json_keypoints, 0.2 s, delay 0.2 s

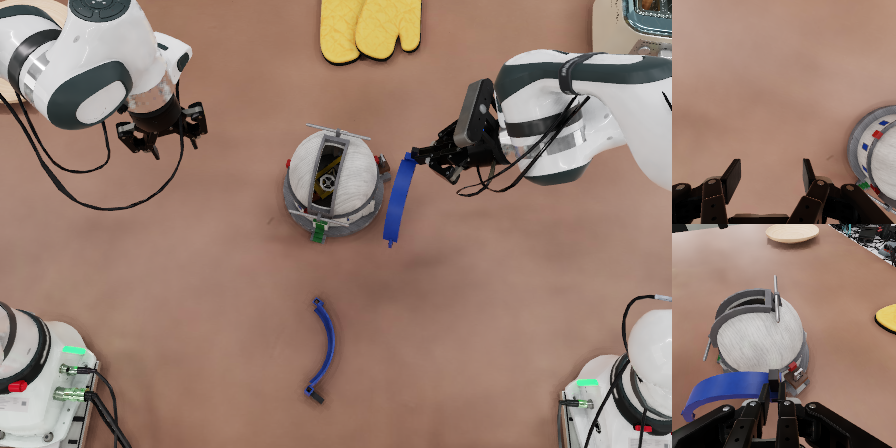R 380 -155 177, 18 71 -69, 97 -26 -1, 13. L 344 287 223, 2 1 -100, 36 -93 0, 65. Camera -143 -27 1090, 38 3 -92, 6 -100 0
{"right": {"points": [358.6, -239.7, 259.3, 364.2, -150.7, 177.3, 396.3, -159.4, 176.8]}, "left": {"points": [342.0, 285.6, 342.9, 359.5, 247.0, 222.9, 329.3, 326.2, 223.0]}}

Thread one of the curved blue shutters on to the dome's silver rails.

{"right": {"points": [376.7, -220.9, 266.3, 387.1, -124.8, 194.6, 406.6, -129.1, 194.4]}, "left": {"points": [341.9, 285.6, 342.9, 359.4, 247.1, 222.9, 329.4, 326.2, 222.9]}}
